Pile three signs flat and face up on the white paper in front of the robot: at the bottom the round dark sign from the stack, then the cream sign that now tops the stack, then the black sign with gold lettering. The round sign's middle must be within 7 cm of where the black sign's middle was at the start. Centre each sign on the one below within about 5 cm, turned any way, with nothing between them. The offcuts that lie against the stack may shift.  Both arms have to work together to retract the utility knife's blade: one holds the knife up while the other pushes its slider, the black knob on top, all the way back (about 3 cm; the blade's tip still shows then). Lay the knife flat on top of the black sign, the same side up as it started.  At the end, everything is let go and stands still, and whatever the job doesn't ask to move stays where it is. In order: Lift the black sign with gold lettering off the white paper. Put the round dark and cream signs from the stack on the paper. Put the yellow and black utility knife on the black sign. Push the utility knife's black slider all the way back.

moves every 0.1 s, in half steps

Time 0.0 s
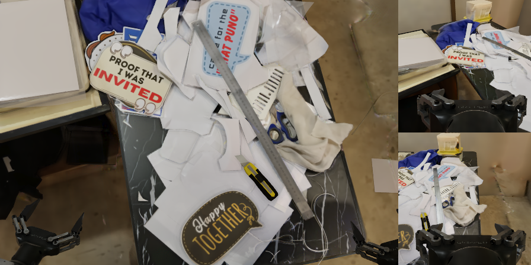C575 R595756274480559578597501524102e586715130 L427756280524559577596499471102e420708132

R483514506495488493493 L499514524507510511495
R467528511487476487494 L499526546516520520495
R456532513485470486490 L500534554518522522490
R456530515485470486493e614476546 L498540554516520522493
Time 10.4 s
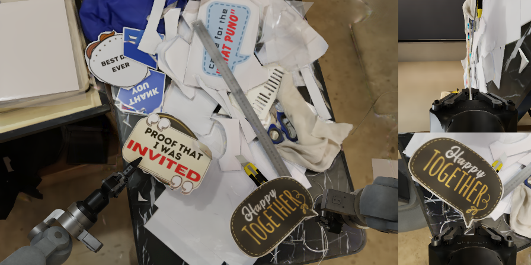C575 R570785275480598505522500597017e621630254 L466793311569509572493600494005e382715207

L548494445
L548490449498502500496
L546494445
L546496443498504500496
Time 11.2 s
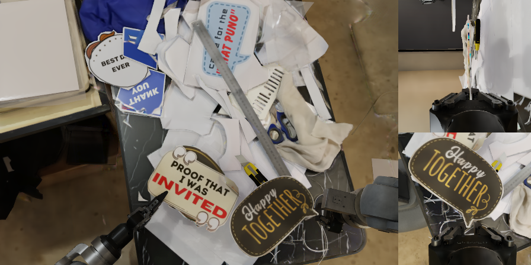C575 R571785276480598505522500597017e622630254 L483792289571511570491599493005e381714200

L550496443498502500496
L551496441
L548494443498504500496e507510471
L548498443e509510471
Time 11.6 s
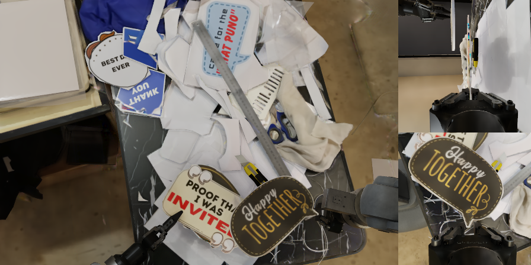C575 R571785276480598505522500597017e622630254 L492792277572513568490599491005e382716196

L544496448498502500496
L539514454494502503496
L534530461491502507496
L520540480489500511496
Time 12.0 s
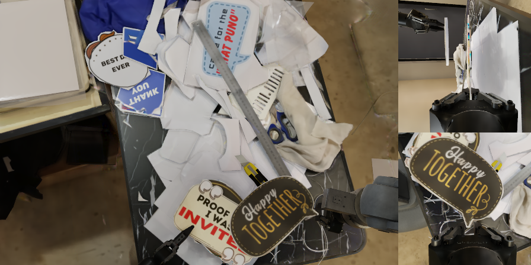C575 R571785276480598505522500597017e622630254 L499797269572520567485598487005e384718193

L511542493487500513496
L506538501489500513496
L504538500489500513496
L501530494489500511514
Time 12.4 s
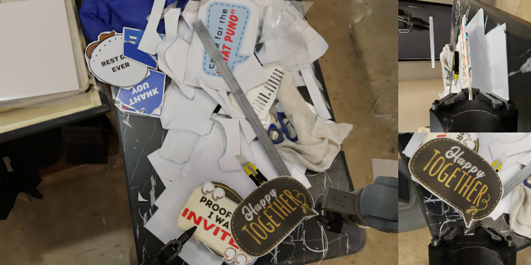C575 R571785276480598505522500597017e622630254 L500804269569531565477595479008e384719194

L500516496491500507509
L500504496493500505520
L502498500495500506516
L489496487498502502511
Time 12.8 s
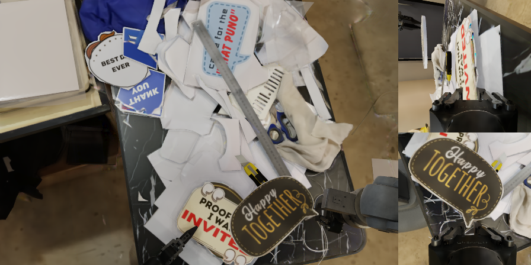C575 R571785276480598505522500597017e622630254 L499805268568537564473593475029e383717194

L474496475
R475510491500506500490 L463498466498502502500e482468484
R448518482500510502490 L463494466496502504500e477464486
R434520473498510502490e504546523 L460470476493504509489
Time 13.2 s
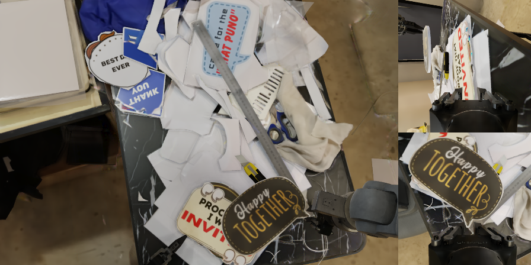C575 R565787274480598506528499596017e621634256 L491805262567541561470591473029e378709193

R440520476500508500490e501548524 L458452479488506515489
R454514481500506502490 L475452489491506511492
R456516477498506502490 L479452488491506509489
R450518483500508502490 L465450484487506513490
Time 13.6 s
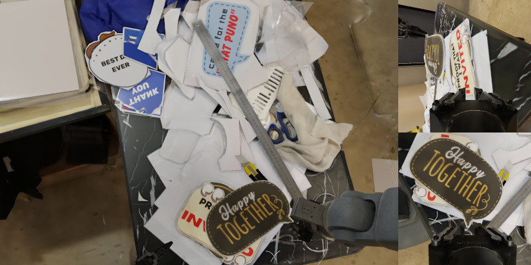C575 R555791272480598508534499594017e621642261 L482797258565553555459585466015e371693198

R456514479498506502490 L473456489491506511493
R458514479500506500490 L479454488491506511488
R450518481500508500490 L464452482486508515490
R456514477498506502490 L473456489493506509500
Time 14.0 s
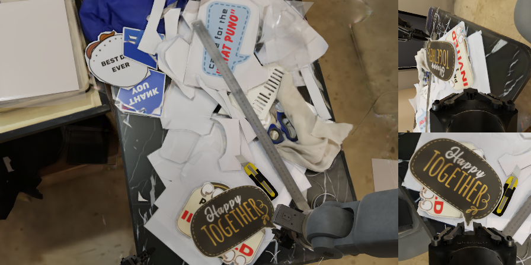C575 R546794268480598510540499592017e617650266 L475788256561563547449577462000e367675205

R458522481500506502490 L496476496
R452536481500508500490e462552538 L504494498
R466552482e462558536
R485560492
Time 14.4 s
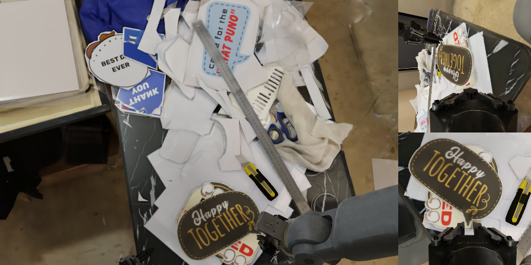C575 R539802265480597510544500590017e612659272 L475786255561564547449577462000e367671206

R498548500
R500532500
R500514502500500500518
R500504500500500500518
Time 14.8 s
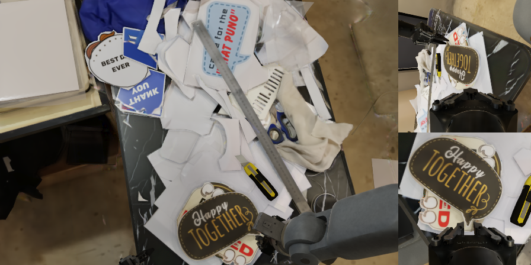C575 R539808266480597510544500590024e610664273 L475786255561564547449577462000e367671206

R498500500500500500515
R498498500500500500505
R500468500
R500440500
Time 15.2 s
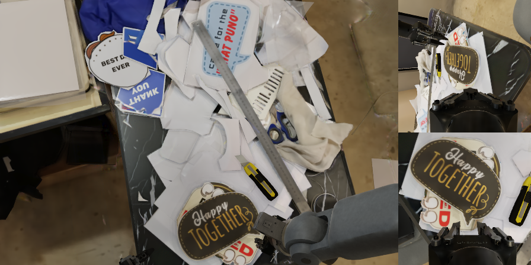C575 R539804266480598510544500590033e612662272 L475786255561564547449577462000e367672206

R500438504e526456479
R505452525504510504507e540470468
R513462546507522509507
R518480560509528511511
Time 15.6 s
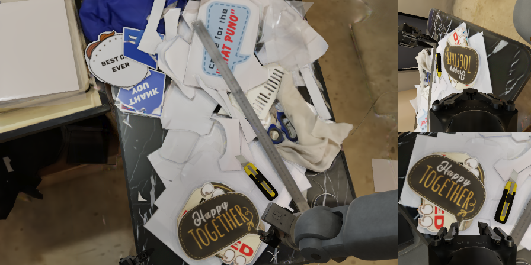C575 R541795272477596515553499585040e619656266 L475786255561564547449577462000e367672206

R521496567509530513508
R523506565509528511512
R521508550505524507508
R516506540503518506505
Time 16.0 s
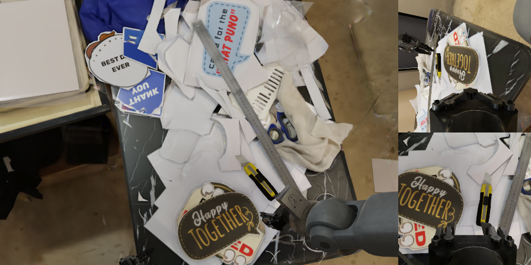C575 R544795283474593525567499574051e625658261 L475786255561564547449577462000e367672206

R509502525504510504500e520516482
R510502519504508502507e518516484
R506502519504510502507
R508502523504510502505
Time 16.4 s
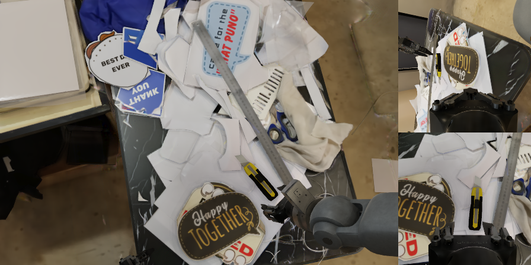C575 R546796288473592529572499569057e628661258 L475786255561564547449577462000e367672206

R506502517502508504500
R507502513500506502500
R507502511500506502500
R505500513502506502500
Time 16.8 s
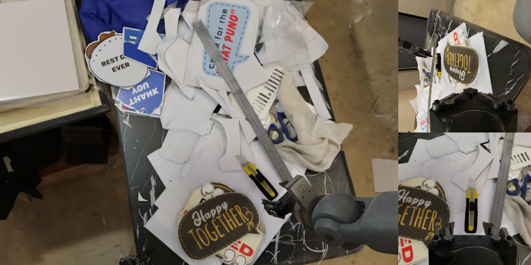C575 R547796291473591531575500566058e629661258 L475786255561564547449577462000e367672206

R505502511502506502500
R503502510
R503502506
hold
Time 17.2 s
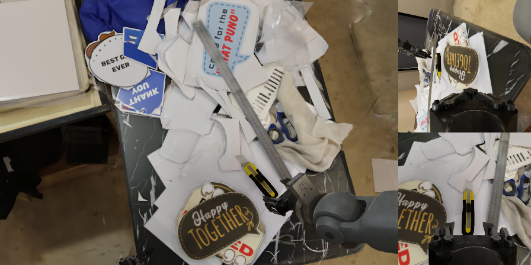C575 R547796293473591532576500565058e629662257 L475786255561564547449577462000e367672206

hold
hold
R493520507500504500489
R488542517500504500489
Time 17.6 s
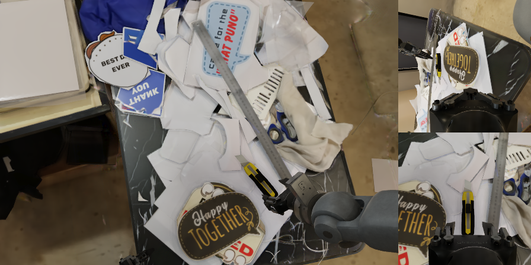C575 R546799294473591533578500563053e628664258 L475786255561564547449577462000e367672206

R491546513500500500490
R495540508
R498536502
R498536500e496534504
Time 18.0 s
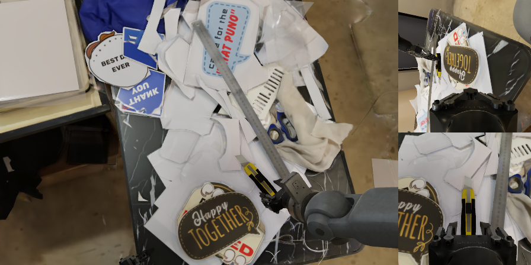C575 R545807295473591533578500563046e625669262 L475786255561564547449577462000e367672206

R500522500500500500460e500524498 L520498518498502504500
R500506500500500500460 L540496536495504506500
R500468502500500500465 L553484548500504502500
R500438502500500500469 L548486543500504502500
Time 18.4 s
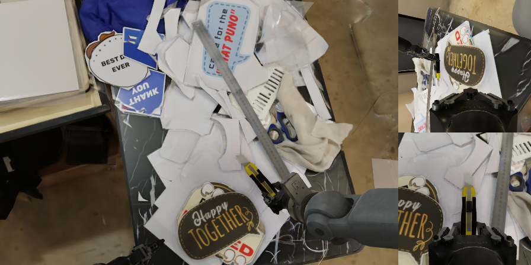C575 R546806294473591532578501563031e626670261 L482786261560568543445574461000e368680204

R496440504502500500469 L535490530
R481446492502502500469e518486480 L536490536500502502500
R468444479500504500490e516496484 L544494539495504506500
R469460485 L533486534
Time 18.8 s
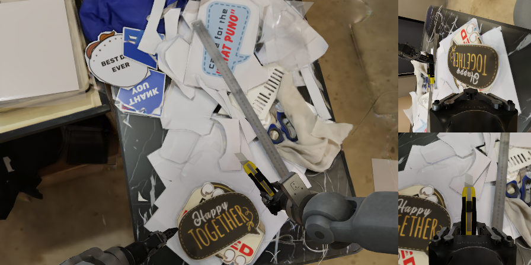C575 R542795292474591533579500561031e629667258 L490785268559570540442571460000e371693204

R460478478502502502490 L533488534500502502500
R453488467502508500490 L542496539497504506500
R431490448498506502490 L553488552500504504500
R431490448498504502490 L549490551498504504500
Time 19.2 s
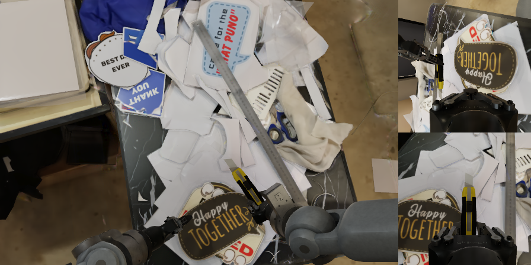C575 R534793286477591535583500556031e625670262 L499784275557573537439568460000e376706207

R455492471e485532512 L529494531e527550509
R463494472500502502490e487534509 L523496529500502502500e527544509
R464494476502506500490 L526500525
R455494467500502502490 L531492533500502502500
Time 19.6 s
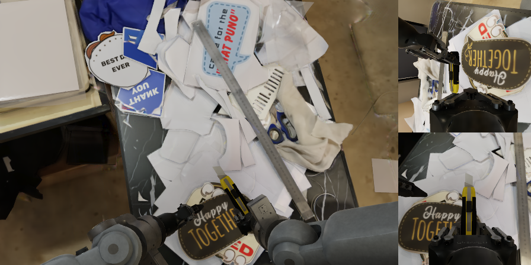C575 R526792281477591536584500554031e621676265 L505783281557574535437567461000e383716210

R472496479 L514498518
R480498484 L515498514
R479496486500502500490 L515502512498502502500
R476496483 L517498514
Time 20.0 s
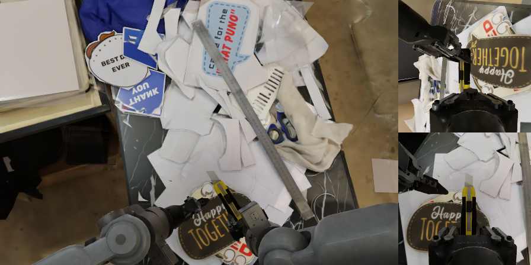C575 R522791278478591536585500553031e617679267 L508782284556575534436566461000e386720214

R479496486 L511500511
R485496488500500500490e494518501 L511502507500502502500
R487496491e494518501 L509502507
R485498490498502500490 L509498507
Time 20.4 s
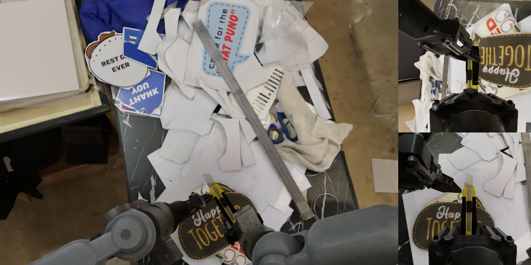C575 R520791276478591536586500552031e615682268 L510782286556576534435565461000e389723216

R487496491 L507500507498500502500
R485496492 L507500507
R490498495 L506500505
R494498495
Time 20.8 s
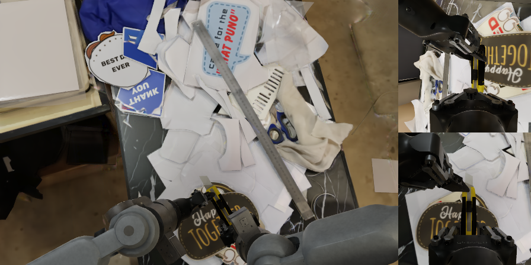C575 R518791275479591536586500551031e614683269 L511782287555576534435565461000e390724218

hold
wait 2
L506514499500502500500
L510528499
L506530499
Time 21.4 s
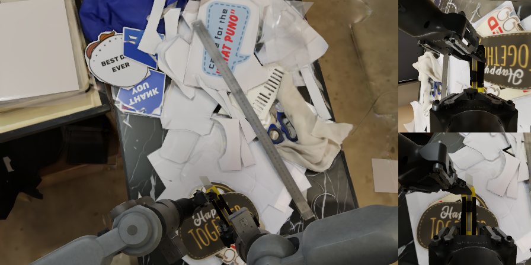C575 R518791275479591536586500551031e614683269 L512785288556576533434565461000e391725218

L500526498
L505514488
L510506481
L515502473
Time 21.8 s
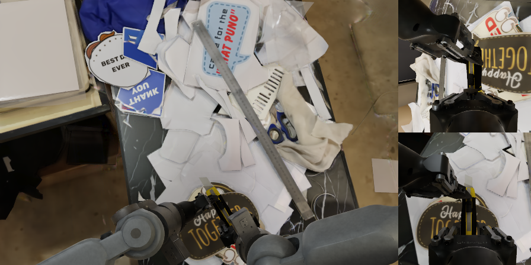C575 R518791275479591536586500551031e613683269 L513788286555576534434565461000e392726217

L515502471
L515500471
L517500470
L517500470
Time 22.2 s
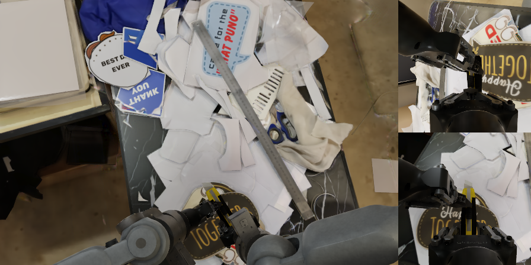C575 R518791274479591535586500552031e613684269 L516788282555576534434565461000e393727216

L518502468
L510502477
L506502485
L489484491
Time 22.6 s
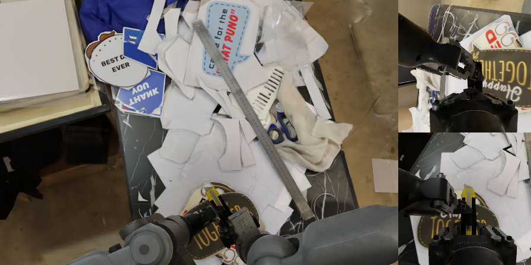C575 R518791274479591535586500552031e613684269 L517787279555576534434565461000e393727215

L477466491
L466454498
R502502498 L457450507
R502502498 L451452511
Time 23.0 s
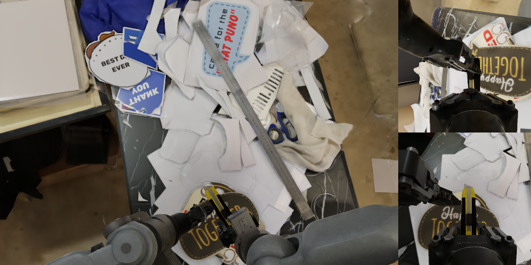C575 R517790275478591536586500552031e613684269 L509779279555577532434564460000e387721214

R502502498 L451452511e463454486
L471470507e479476488
L492490503
hold
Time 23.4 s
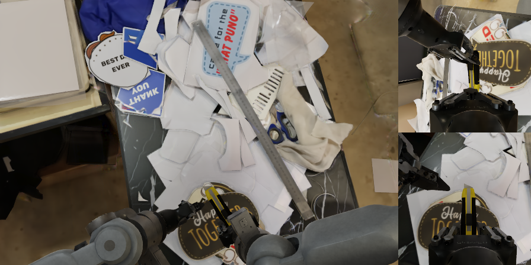C575 R517790275478591536586500552031e613684269 L504774280555576533434565461000e383716213

hold
hold
R500516482506500503490
R498532464510500505490
R496546441503500506490
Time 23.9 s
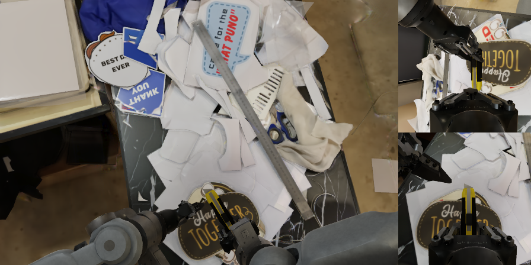C575 R517794272476588541586500551031e612689269 L504774280555576533434565461000e383716212

R496544447503500506490
R499546468
R500550482e498544484
R498538496e502534484
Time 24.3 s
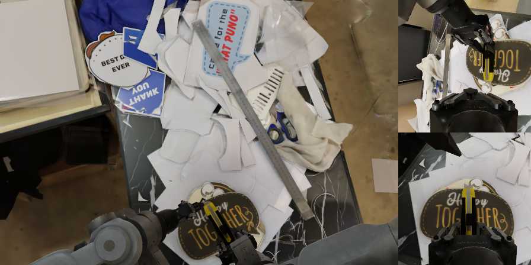C575 R516803266475587542586500552031e611697266 L504774280556576533434565461000e383716212

R500528496
R502512500502500500521
R500502500502500500521
R498500496500500500518
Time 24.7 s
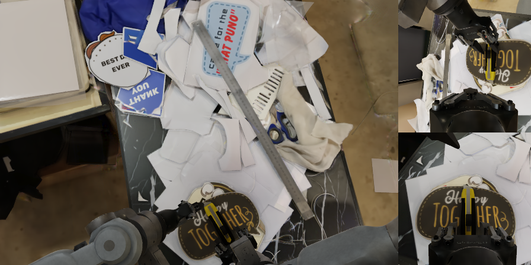C575 R517805267475587543586500551048e611698266 L504774280556576533434565461000e383716212

R498500496498500500506
R498462496
R498424500
R511410513e548454481
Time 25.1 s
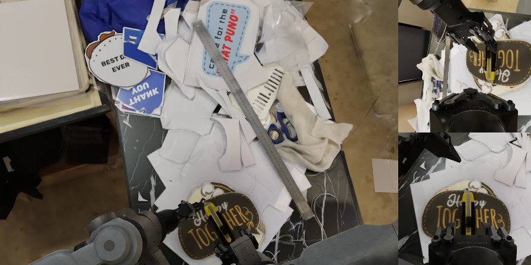C575 R517796266475587542586500552050e614694265 L504774280556576533434565461000e383716212

R526416523e564448469
R543426533
R544430537
R531458525
